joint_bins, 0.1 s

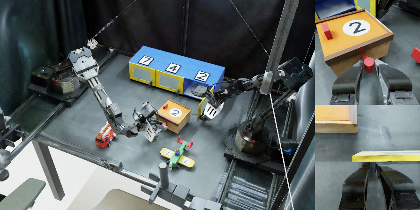R joints -23 -22 70 23 16 -36, 69 -245 40, 7 44 -90, 99 -13 1, 8. L joints -27 49 -14 76 71 -119, -66 -99 55, 76 -54 -37, -59 -81 -3, 18. Camera -963 -468 1076, 67 30 -68, 41 -91 0

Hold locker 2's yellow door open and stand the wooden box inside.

125 127 129 132 131 117 17 132 130 123 128 127 131 0
